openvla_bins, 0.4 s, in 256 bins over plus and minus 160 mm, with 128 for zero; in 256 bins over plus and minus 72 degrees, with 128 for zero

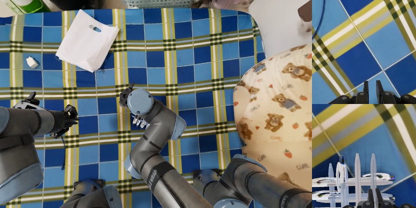R -61 20 670, -5 9 99, 46 -88 10, 7. L -349 72 548, -4 10 99, 46 -88 11, 15. Camera 718, 3 -10 -99

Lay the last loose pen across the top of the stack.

128 128 123 128 128 128 65 128 128 128 128 128 128 44
